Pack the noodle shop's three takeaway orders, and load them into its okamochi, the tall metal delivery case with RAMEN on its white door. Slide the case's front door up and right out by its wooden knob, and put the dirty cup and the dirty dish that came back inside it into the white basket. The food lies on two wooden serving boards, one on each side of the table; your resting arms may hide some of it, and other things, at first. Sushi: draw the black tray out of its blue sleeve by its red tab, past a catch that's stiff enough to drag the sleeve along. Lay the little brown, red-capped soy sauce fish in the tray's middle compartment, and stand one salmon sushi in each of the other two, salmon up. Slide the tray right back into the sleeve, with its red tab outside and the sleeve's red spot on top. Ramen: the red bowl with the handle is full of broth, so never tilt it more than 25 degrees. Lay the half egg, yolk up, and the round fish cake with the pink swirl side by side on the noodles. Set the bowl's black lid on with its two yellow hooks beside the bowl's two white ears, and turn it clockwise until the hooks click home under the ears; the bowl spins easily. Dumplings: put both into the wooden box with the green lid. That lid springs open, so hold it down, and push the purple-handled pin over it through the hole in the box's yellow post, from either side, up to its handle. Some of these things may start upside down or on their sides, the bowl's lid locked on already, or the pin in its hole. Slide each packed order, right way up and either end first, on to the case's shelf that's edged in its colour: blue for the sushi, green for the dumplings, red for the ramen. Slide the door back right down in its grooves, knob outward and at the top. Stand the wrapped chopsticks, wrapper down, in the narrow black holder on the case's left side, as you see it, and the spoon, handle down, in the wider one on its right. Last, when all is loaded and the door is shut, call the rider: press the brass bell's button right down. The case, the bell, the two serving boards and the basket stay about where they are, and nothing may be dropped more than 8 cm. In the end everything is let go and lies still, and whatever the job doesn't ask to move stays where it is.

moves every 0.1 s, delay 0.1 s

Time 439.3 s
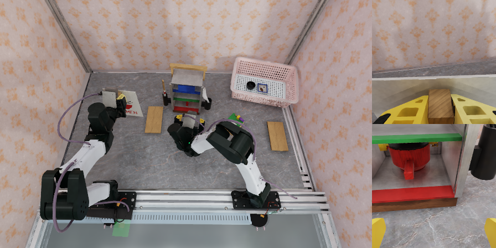C560 R510723384522528593597501477092 L430679389513516598599500487018

R534507463495513499500
R530506469496511498500
R531504469496512498500
R534503466495512498500
R537502462495513498500
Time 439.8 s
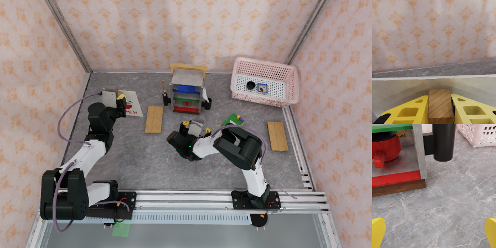C560 R518723372532533589593504465092 L430679389513516598599500487018

R544501467493516498500
R551502474492519499500
R556501487491521499500
R553499497490521501500
R541499502492517501500
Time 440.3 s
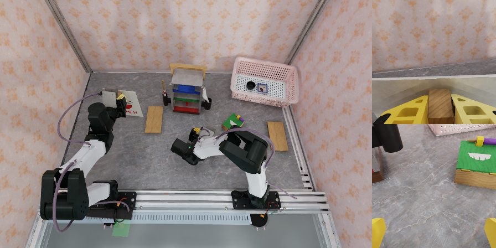C560 R533724363548540578584504446092 L430679389513516598599500487018

R533501505493513501500
R526503506493509500500
R524503508494508499500
R524503508494507499500
R518504505494505498500
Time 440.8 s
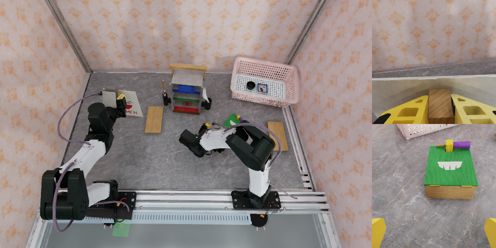C560 R544724366557544569575506434092 L430679389513516598599500487018

R514505503494503497500
R513506503494502497500
R514507503495501497500
R514508504495501497500
R513508504495501497500
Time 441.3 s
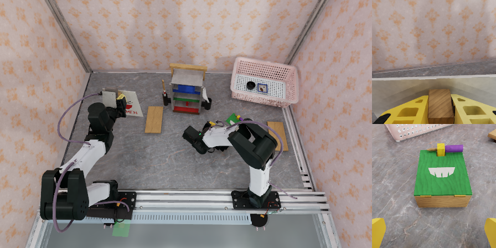C560 R548725367559545567573505432092 L430679389513516598599500487018

R511506505496501497500
R509506504496501497500
R507505502496500497500
R506505501496500497500
R506505500496500497500
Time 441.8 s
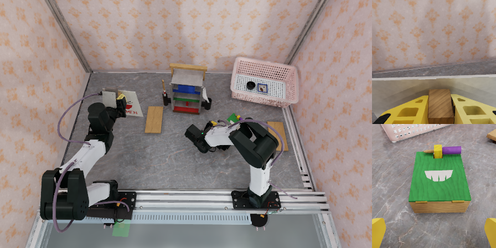C560 R549725369560545566573505432092 L430679389513516598599500487018

R506505500496500497500
R506505500496500497500
R506504500496500498500
R504504499497500498500
R502503499
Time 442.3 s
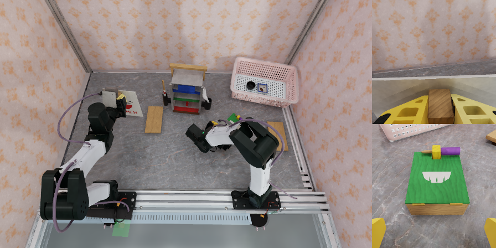C560 R550726369561546565573502431092 L430679389513516598599500487018

R500502499
R500502499
R500502499
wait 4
R501504507500499500500
R502507514501498501500
R507510518
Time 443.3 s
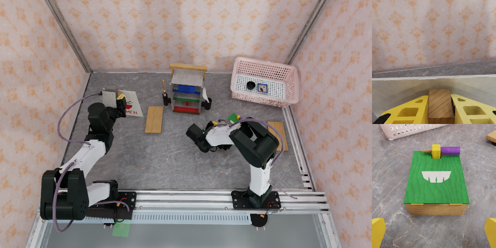C560 R551726370560546565573501432092 L430679389513516598599500487018

R510510517
R508509516
R503506513
R502505511501499501500
R503505508
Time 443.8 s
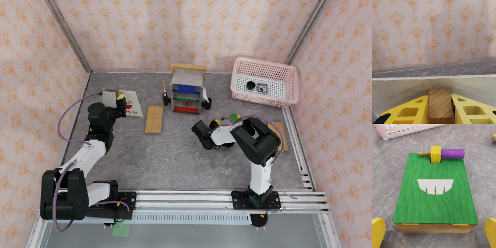C560 R555729374560546565573500432092 L430679389513516598599500487018

R506506507500501500500
R507506505
R507506505
R505505505
R502503504
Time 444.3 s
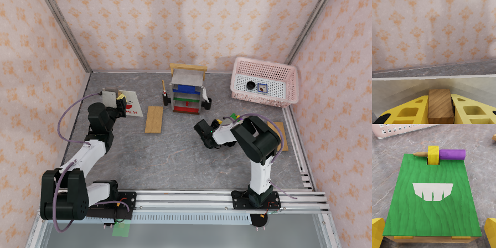C560 R558731375561546564573499431092 L430679389513516598599500487018

R500502504
R499502503
R499502503
R500502503
R500501502
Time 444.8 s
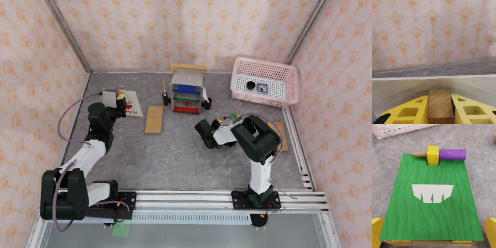C560 R558731376561546564573499432092 L430679389513516598599500487018

hold
hold
hold
hold
hold
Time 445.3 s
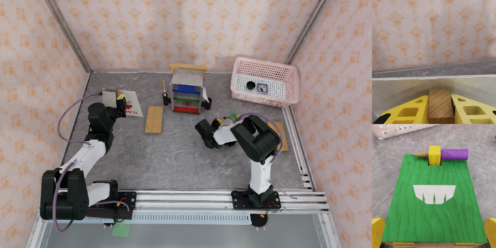C560 R558731376561546565573500432093 L430679389513516598599500487018

R500500500500501500492
R500500500500501500492
R500500500500501500484
R500499500500501500484
R500499501500501500484
R499499501500501500484
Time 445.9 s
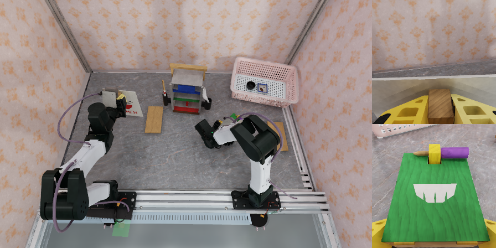C560 R558732376561546565573500432072 L430679389513516598599500487018

R499499501500501500492
R500499501500501500492
R501493499499500499492
R503487497498500498490
R503476495
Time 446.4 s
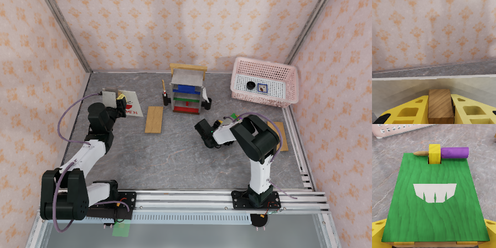C560 R558732376561547564572499431072 L430679389513516598599500487018

R502466494499500498490
R491460487502497498490
R479456483505494499490
R475461481506493499490
R472463478506492498490
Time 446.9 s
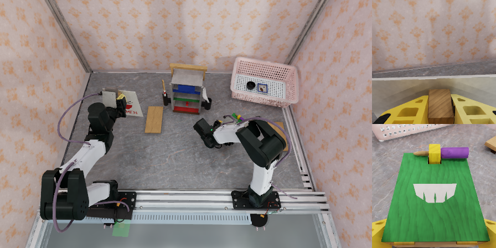C560 R554724371559549565575496434072 L430679389513516598599500487018

R473462478507492497490
R472460476508491497490
R481463483508493497490
R480463485509493497490
R477462486509492497490
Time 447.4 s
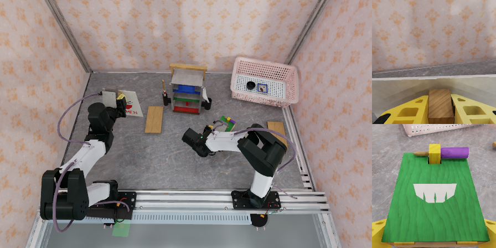C560 R543718363552548571582497443072 L430679389513516598599500487018

R468460484510489498490
R472463486509490498490
R472465492510489499490
R469466498510488499490
R461466501510485499490
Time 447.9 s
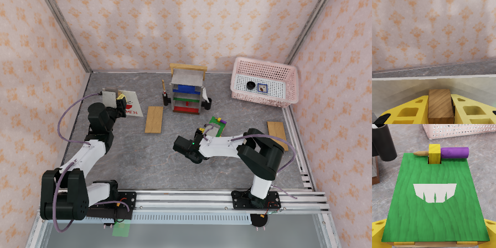C560 R531713358542545579589498454072 L430679389513516598599500487018

R462467503510486500490
R458469508511485501490
R455470512511484502490
R449470515512483503490
R455471513511485503490
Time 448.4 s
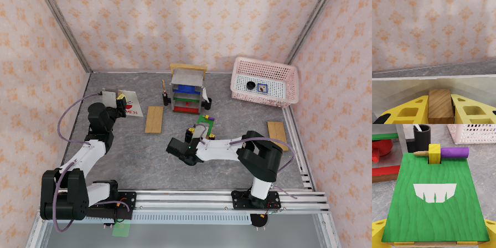C560 R518710359528543586596498471072 L430679389513516598599500487018

R453474516511486502490
R451477518510487502490
R449480520509488502490
R453481518508489503490
R467482521507492503490
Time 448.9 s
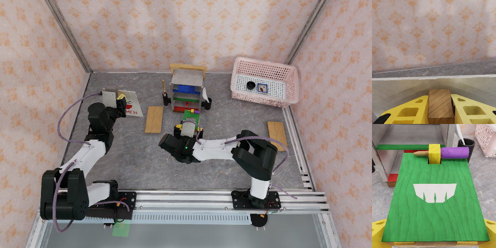C560 R504708365515538591599497485072 L430679389513516598599500487018

R479483522506495504490
R485484522506497504490
R489484520505498505490
R489483517505498506490
R489483515505498506490
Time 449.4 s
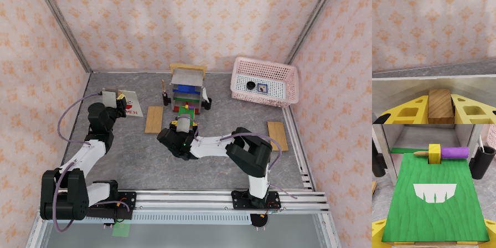C560 R501708371513537592599494488072 L430679389513516598599500487018

R490483515505499506490
R491484515505500506490
R492484515506500506490
R492483514506500506490
R491483511506499506490
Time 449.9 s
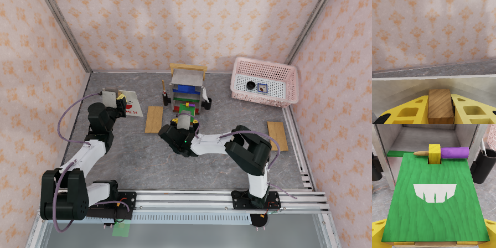C560 R502709374514537592599494487072 L430679389513516598599500487018

R490483508505499506490
R489483507505499507490
R489483506505499507490
R490483506505499506490
R490483506505499506490
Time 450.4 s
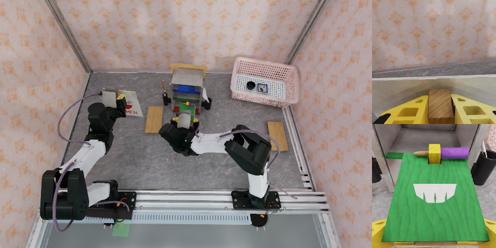C560 R502709375514537592599494488072 L430679389513516598599500487018

R491484505505499506490
R493487504505500505490
R496491503503500504490
R498493502502500503490
R499495501
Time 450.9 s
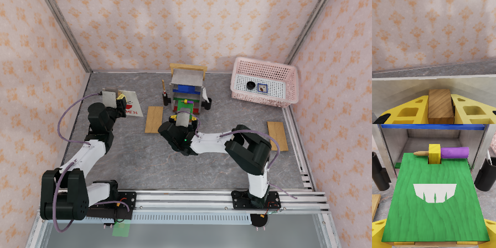C560 R500706376511534593599499489072 L430679389513516598599500487018

R500496500
R501497500
R501498500
R501498500
R501498500
R501498500
R501498500
R501498500
R501498499
R501498499
R501498499
R500498502
R500497505500499500490
R501496510
R501495512
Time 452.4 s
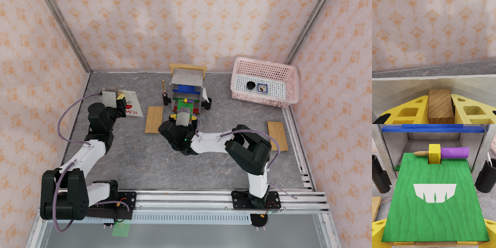C560 R500705378512534593599499488072 L430679389513516598599500487018

R498495510
R496498507500498502490
R495501505500497502490
R495503504500497502490
R496506503
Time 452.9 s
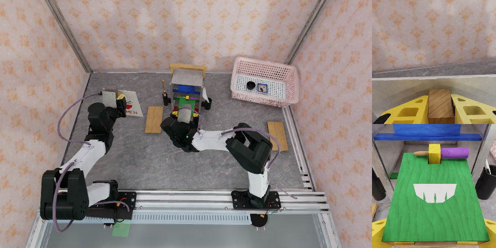C560 R501704381512533594599500487072 L430679389513516598599500487018

R497511501498498500490
R497515499498498499490
R498515499498498498490
R498515499498498498490
R498516499497498498490
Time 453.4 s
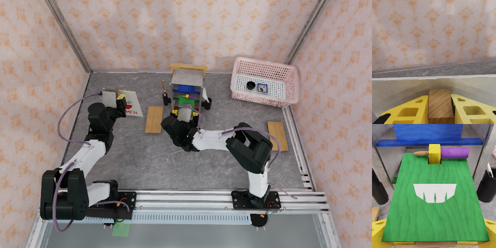C560 R501703382511532594599502488072 L430679389513516598599500487018

R499516498497498498490
R499517498497498498490
R500516498497499497490
R500516498497499497490
R501514498497499497490
